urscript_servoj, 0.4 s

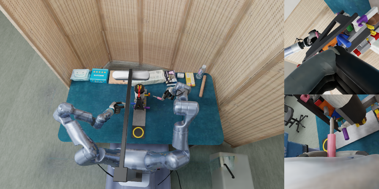R joints 112 -57 134 73 21 35 -173, 437 -174 248, -36 71 -61, 75 -17 -64, 14, tips -9 104 113, -23 115 143, -29 85 92, -45 83 82, -60 78 70. L joints -64 -61 -22 -128 -22 55 -25, 389 97 223, 39 -92 -10, 63 34 -69, 30, tips -2 93 115, 16 118 144, 19 65 66, 34 65 59, 50 71 53. Camera -83 -48 1322, 46 2 -89, 5 -100 0
servoj([1.9630, -0.9954, 2.3378, 1.2702, 0.3622, 0.6190, -3.0128]) # right
rq_move(217) # right
set_thumb([-0.009, 0.104, 0.113]) # right
set_index([-0.023, 0.115, 0.143]) # right
set_middle([-0.029, 0.085, 0.092]) # right
set_ring([-0.045, 0.083, 0.082]) # right
set_little([-0.060, 0.078, 0.070]) # right
servoj([-1.1091, -1.0644, -0.3846, -2.2336, -0.3758, 0.9560, -0.4281]) # left
rq_move(174) # left
set_thumb([-0.002, 0.093, 0.115]) # left
set_index([0.016, 0.118, 0.144]) # left
set_middle([0.019, 0.065, 0.066]) # left
set_ring([0.034, 0.065, 0.059]) # left
set_little([0.050, 0.071, 0.053]) # left

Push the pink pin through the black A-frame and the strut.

servoj([2.0271, -1.0335, 2.3633, 1.1093, 0.2982, 0.8243, -3.0379]) # right
rq_move(255) # right
set_index([-0.023, 0.114, 0.143]) # right
servoj([-1.1633, -1.1000, -0.4594, -2.2338, -0.5687, 1.0090, -0.5436]) # left
rq_move(179) # left
